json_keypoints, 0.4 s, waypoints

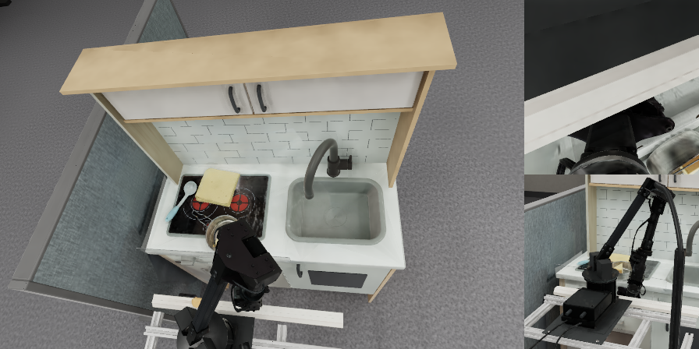R 148 -33 5, 42 31 -85, 11 92 38, 55. Camera 8 -250 828, 47 23 -85, 14 -97 -19
{"arm": {"points": [98.2, -70.6, 107.7, 144.4, -67.6, -9.1, 152.5, 0.8, 19.6]}}

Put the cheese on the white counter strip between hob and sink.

{"arm": {"points": [104.9, 3.6, 199.2, 137.6, -43.0, 87.0, 145.5, 32.1, 83.6]}}
